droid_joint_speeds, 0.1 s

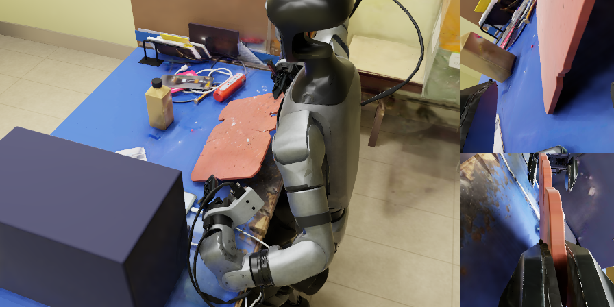R joints -62 -101 94 -10 -51 -73 -56, 106 -131 130, -6 98 -18, 50 19 84, 6. L joints 17 38 16 2 -19 -73 -71, 144 136 70, 34 -93 -12, -58 -11 -81, 56. Camera -111 747 783, 26 -68 -68, -93 -36 0

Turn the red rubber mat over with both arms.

[0.13, 0.12, 0.05, 0.02, -0.07, 0.10, -0.22, 1.00, -0.09, 0.01, -0.07, 0.05, 0.03, 0.02, 0.00, 0.31]
